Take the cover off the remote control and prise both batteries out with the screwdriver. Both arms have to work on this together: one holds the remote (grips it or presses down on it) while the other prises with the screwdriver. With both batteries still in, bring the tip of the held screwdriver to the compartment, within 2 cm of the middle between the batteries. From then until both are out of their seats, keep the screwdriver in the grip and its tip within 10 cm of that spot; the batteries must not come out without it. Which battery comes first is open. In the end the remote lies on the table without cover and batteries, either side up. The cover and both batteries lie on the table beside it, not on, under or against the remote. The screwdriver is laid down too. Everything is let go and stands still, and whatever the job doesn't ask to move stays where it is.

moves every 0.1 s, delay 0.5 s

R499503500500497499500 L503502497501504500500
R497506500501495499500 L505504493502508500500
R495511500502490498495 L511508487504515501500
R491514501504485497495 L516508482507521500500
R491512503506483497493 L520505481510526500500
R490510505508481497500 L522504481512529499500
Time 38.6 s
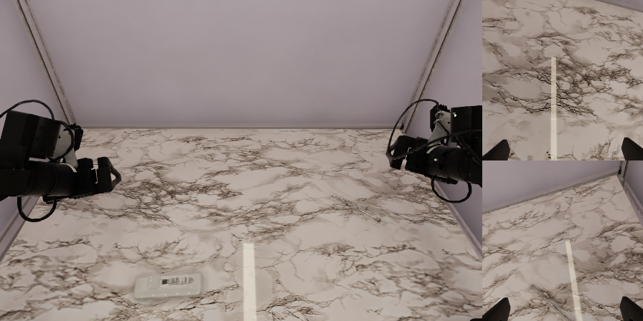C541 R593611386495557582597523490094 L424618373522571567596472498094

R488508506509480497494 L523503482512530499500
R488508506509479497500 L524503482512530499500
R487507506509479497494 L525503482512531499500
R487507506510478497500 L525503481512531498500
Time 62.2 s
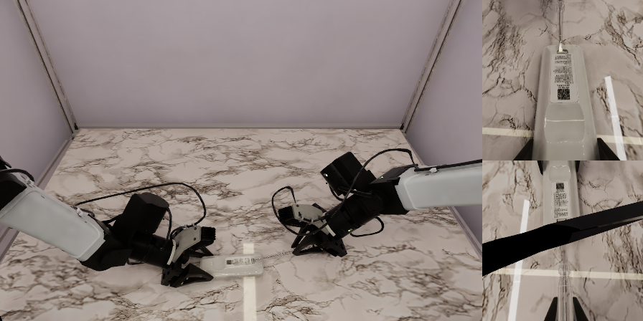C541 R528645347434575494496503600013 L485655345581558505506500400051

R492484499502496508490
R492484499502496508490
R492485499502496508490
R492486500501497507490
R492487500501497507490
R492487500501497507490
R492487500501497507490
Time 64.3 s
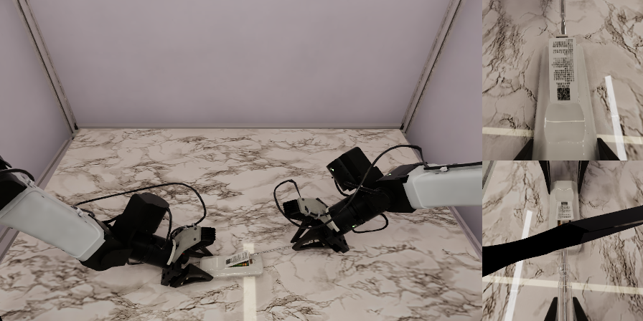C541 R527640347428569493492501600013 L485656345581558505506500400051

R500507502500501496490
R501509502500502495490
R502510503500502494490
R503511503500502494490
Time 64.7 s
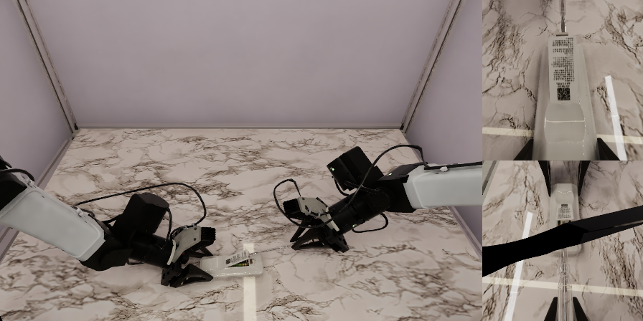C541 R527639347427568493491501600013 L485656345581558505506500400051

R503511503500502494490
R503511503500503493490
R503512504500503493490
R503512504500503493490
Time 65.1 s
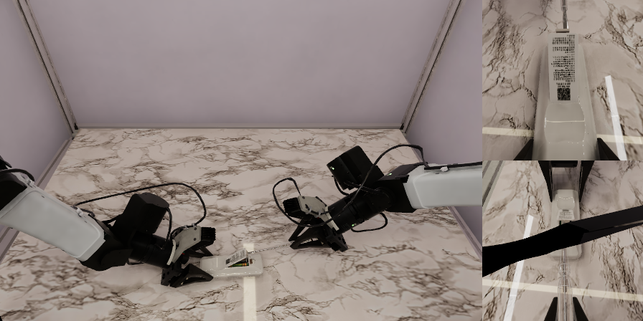C541 R526638347425566492490501600013 L485656345581558505506500400051

R505514508500500495490
R506515512500496496490
R507518520499489499490
R508521527498484501490
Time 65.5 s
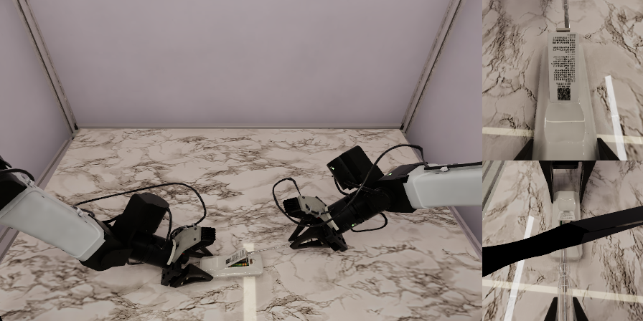C541 R525638347425566492490501599013 L485656345581558505506500400051

R509524528496481502490
R510524520496479502490
R509520508495482500490
R509518501495483499490
R509517498494486498490
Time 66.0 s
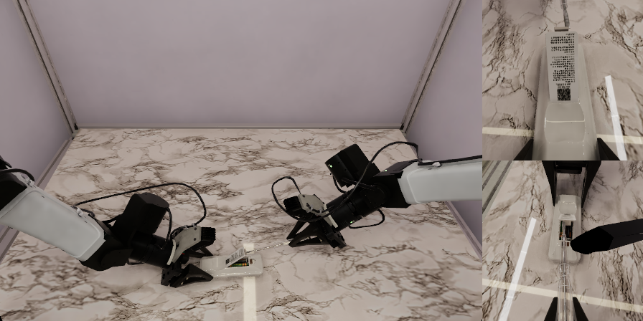C541 R525639351423562486481499598013 L485656345581558505506500400051

R509517498493489497490
R511521495493493494490
R511522491492496493490
R510521491493498492490
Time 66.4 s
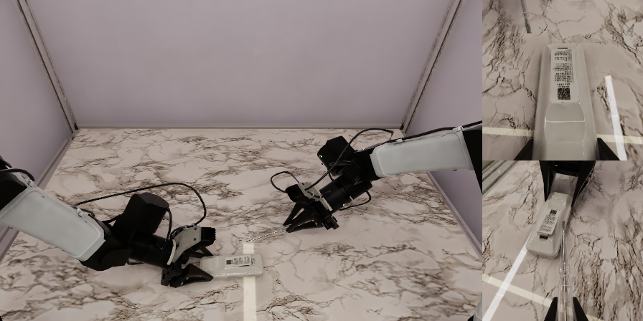C541 R525641360421555473464495593013 L485656345581558505506500400051

R509523493493500491490
R509525494493500491490
R509525495492501491490
R509525494492501491490
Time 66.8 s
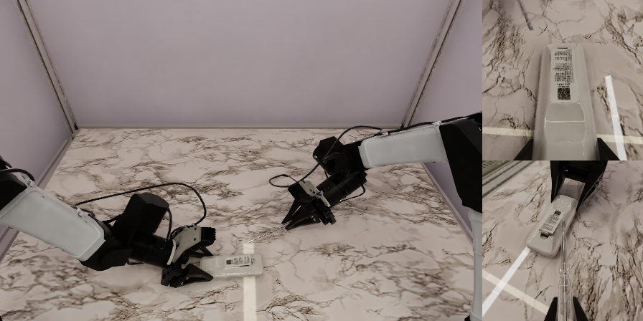C541 R525643361422552466455492589013 L485656345581558505506500400051

R510523495493501491490
R510520495493501491490
R510520494493501491490
R510520494493501491490
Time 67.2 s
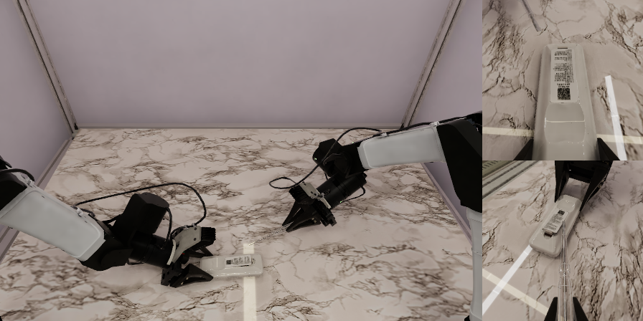C541 R525643361422552465455492589013 L485656345581558505506500400051

R509520494493501491490
R509520494493501491490
R510520494493501491490
R510520494493501491490
R510520494493501491490
R510520494493501491490
R510520494493501490490
R509519495494501491490
R508515495495501492490
R507511497497500493490
R507511497497500493490
R507511497497500493490
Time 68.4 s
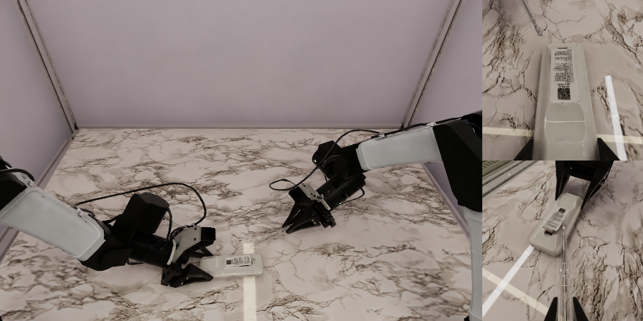C541 R525645360422552464455494589013 L485656345581558505506500400051

R507510497497501493490
R506509498498501493490
R506509498498501493490
R506509498498500493490
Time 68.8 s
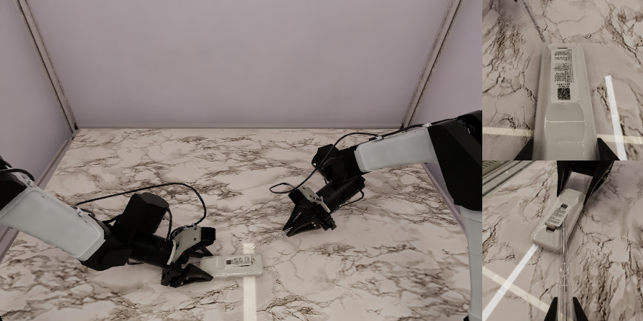C541 R525646360423552463455496589013 L485656345581558505506500400051

R506509498498500493490
R506509498498500493490
R506509498498501493490
R506509498498501493490
R505508499498500494490
R505507499498500495490
R505507498498500495490
R504506500499501495490
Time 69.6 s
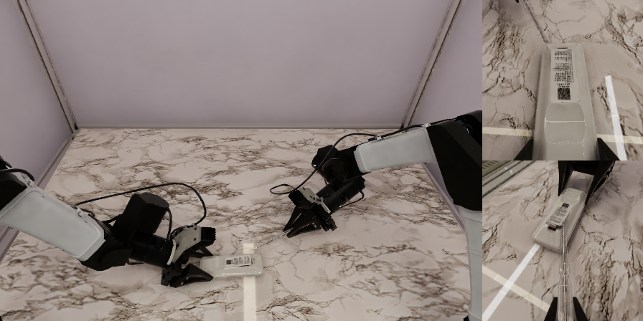C541 R526647360423552462454497589013 L485656345581558505506500400051

R504505500500501496490
R504505500500500496490
R504505500500500496490
R504505500500500496490
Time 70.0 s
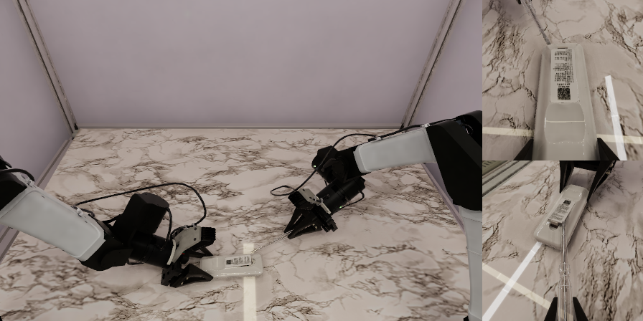C541 R526648359424553462454499589013 L485656345581558505506500400051

R504505500499501496490
R503505500499501496490
R504505500499501496490
R504505500500500496490
R503505500500500496490
R503505500500500496490
R505503501499501496490
R507502503499501496490
R507504502499501496490
R506506502500501496490
R504506501500500496490
R503506500500500496490
R503506500500500496490
R503506500500500496490
R503506500500500496490
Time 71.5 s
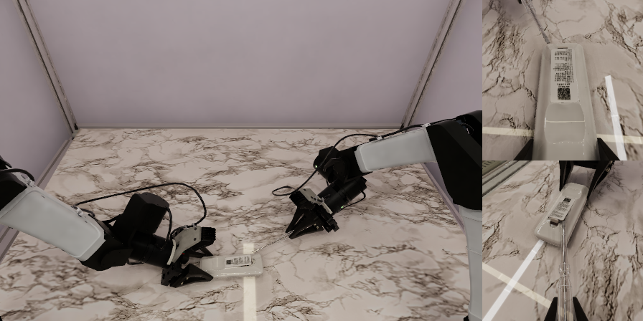C541 R527648360424553462455500589013 L485656345581558505506500400051

R503506500500500496490
R503505500500500497490
R502504500
R501502500
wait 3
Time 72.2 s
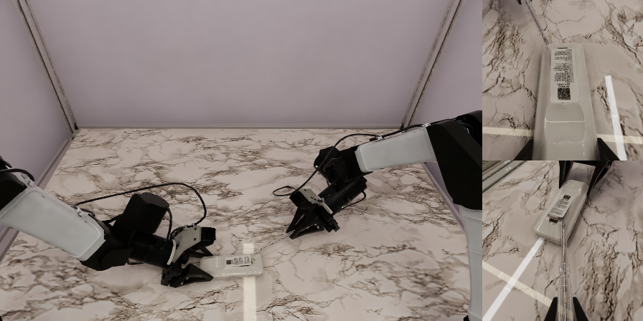C541 R528649360425555463455500589013 L485656345581558505506500400051

R500506499
R501512498499500501490
R499513498498500502490
R497511498499500503490
R493508496
R489506493
R485501490
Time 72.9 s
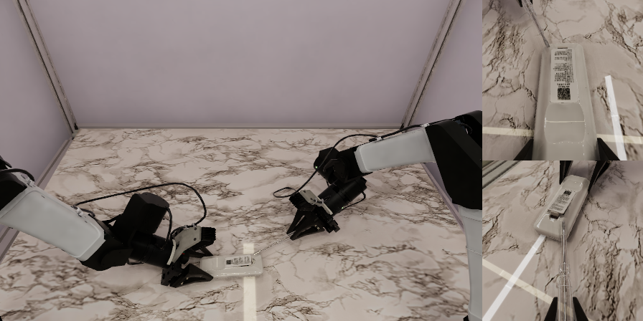C541 R528650360426555462455501589013 L485656345581558505506500400051

R482496489
R480491488
R479487487
R481483487
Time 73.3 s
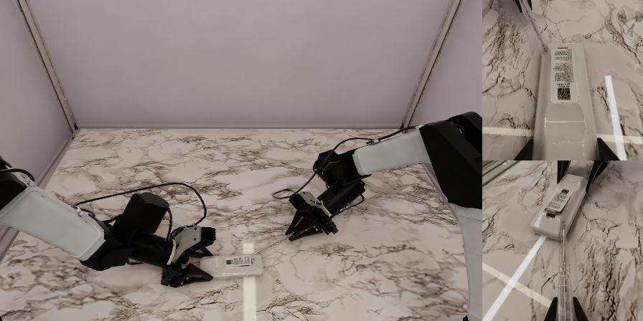C541 R527652361424553463456500590013 L485656345581558505506500400051

R483480486
R486478487498499502490
R490478491498500504490
R495477495498501506490
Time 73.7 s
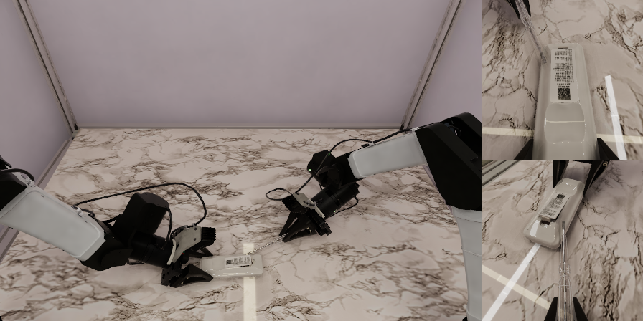C541 R523651360424553463457500590013 L485656345581558505506500400051

R496474494497500508490
R496472494498500510490
R496472493497499510490
R496475493498499508490
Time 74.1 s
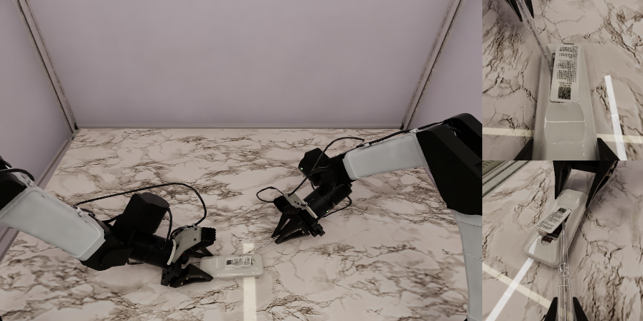C541 R519649357425554462456502590013 L485656345581558505506500400051

R497478494498499507490
R497479494499499507490
R497479494499499506490
R497480495499499506490
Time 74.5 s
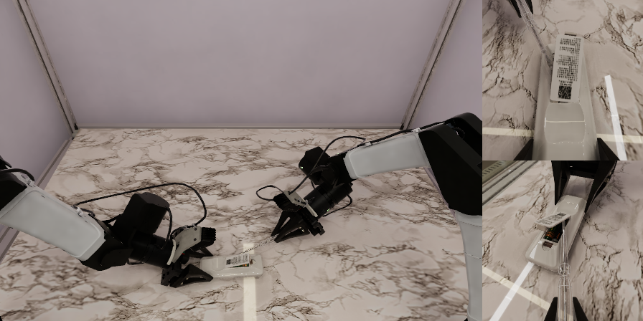C541 R518647357423551461456502590013 L485656345581558505506500400051

R498480495499499506490
R497480495500499506490
R497481496500499506490
R497481497501500506490
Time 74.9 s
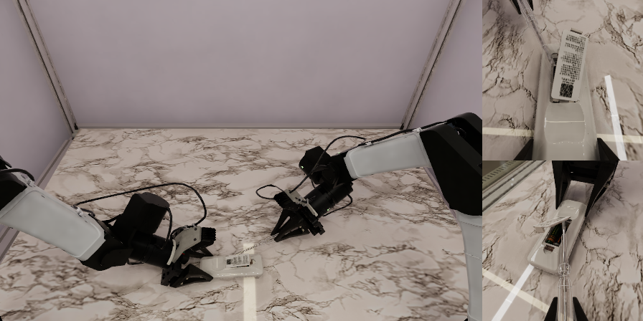C541 R518646357423550461456503590013 L485656345581558505506500400051

R497481497501500506490
R497481497501499506490
R497482497501499506490
R497483497501499506490
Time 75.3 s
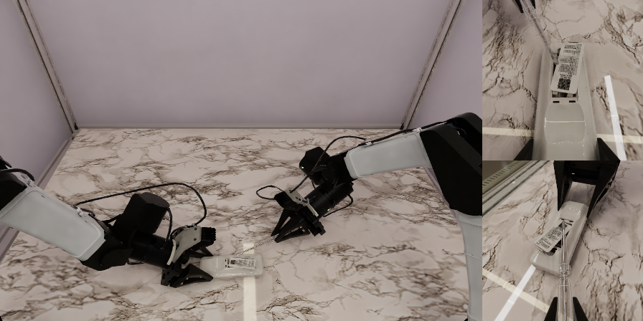C541 R518646356423549460456504590013 L485656345581558505506500400051

R497483497501500506490
R497483497501500506490
R497483497501499506490
R497483496500499506490
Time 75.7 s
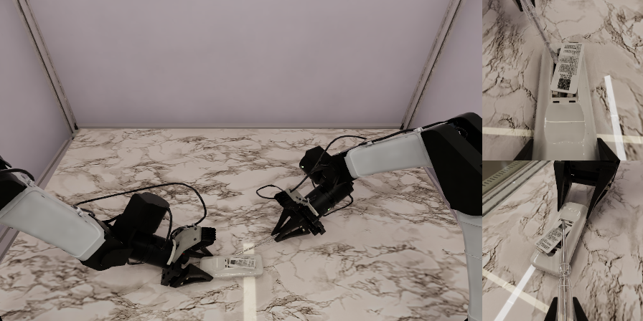C541 R518646356423549460456504590013 L485656345581558505506500400051

R497483497500499506490
R497483497501500506490
R497483497501500506490
R497483497501500506490
R497483497501499506490
R497484498501502504490
R497484500502506502490
R496486502503512499490
R496487504505516496490
R494491503507520493490
R492495501508522492490
R491498498507520492490
R491497501507518494490
R492494507507514497490
R494496509506510499490
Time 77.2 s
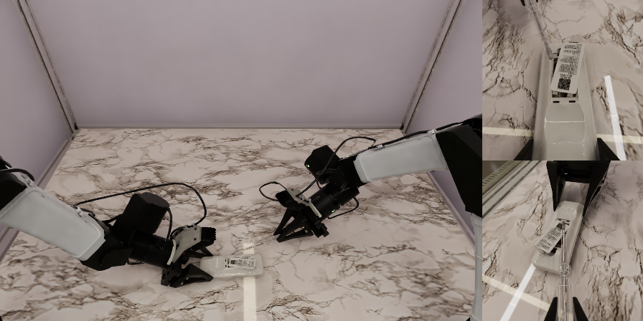C541 R520645355421553470468506594013 L485656345581558505506500400051

R495497508505506501490
R495497506505503502490
R495500503504502503490
R496502502504501503490
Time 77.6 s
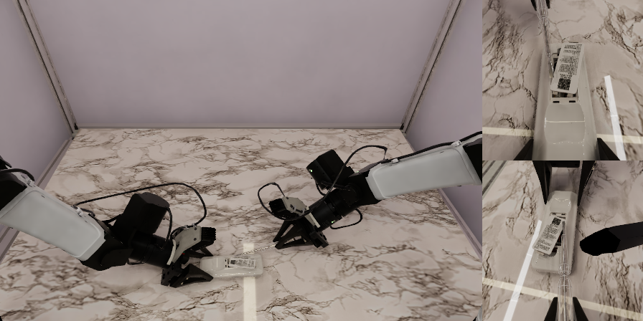C541 R519647352424562483483506598013 L485656345581558505506500400051

R496502501503501503490
R496501501503501502490
R496500501503501502490
R496501500
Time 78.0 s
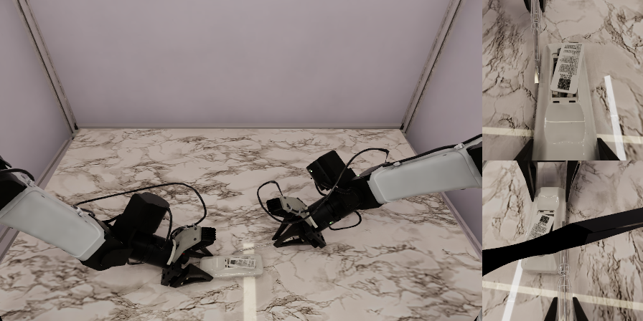C541 R518647354424564487487504599013 L485656345581558505506500400051

R497501499
R496500499
R496500499
R496500499
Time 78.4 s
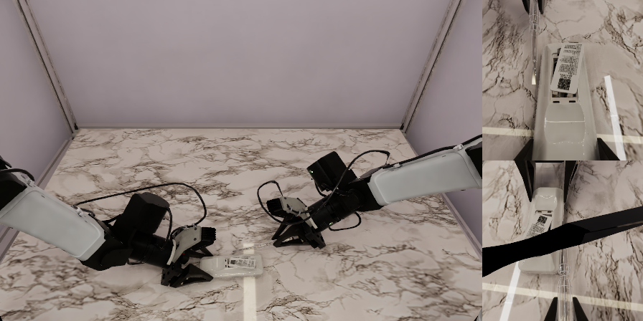C541 R518647354423563488488503599013 L485656345581558505506500400051

R496499499
R496499499
R496500499
R496500499
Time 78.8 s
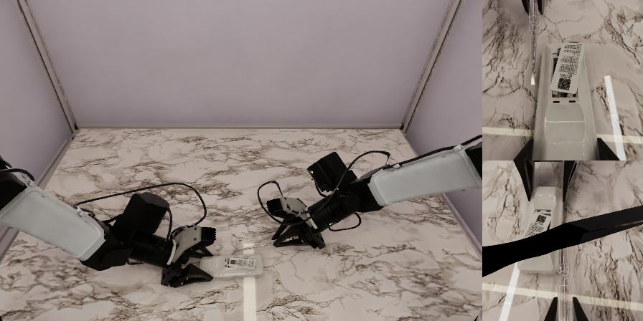C541 R518648355423563489488503599013 L485656345581558505506500400051

R496499499
R495502493
R495505487
R495504481
R496500480503500502490
R497497475
R498497469
R498498464499497501490
R499498460497496502490
R498498456495494502490
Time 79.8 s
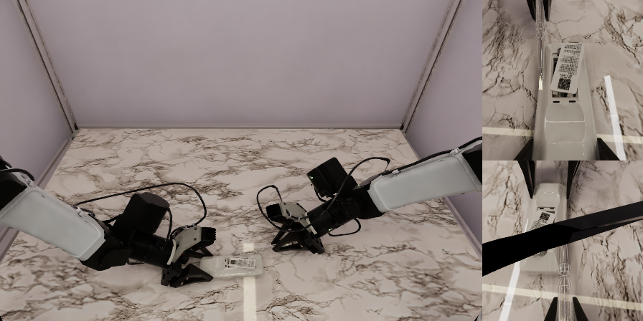C541 R518650353423563491489501599013 L485656345581558505506500400051

R498499452494493502490
R498499448493491502490
R500503446492491501490
R508501462493488498490
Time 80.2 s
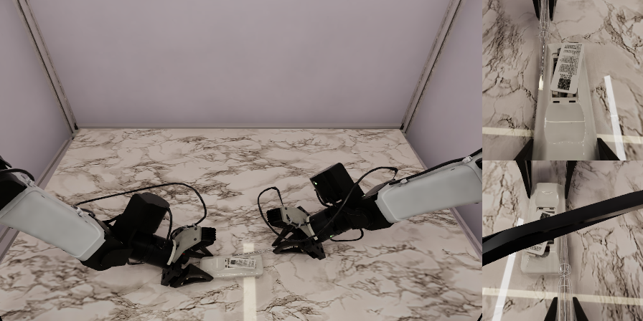C541 R518649351423564499495495600013 L485656345581558504506500400051

R515495485495488495490
R514478502500488495490
R512466511503488494490
R507472504503490496490
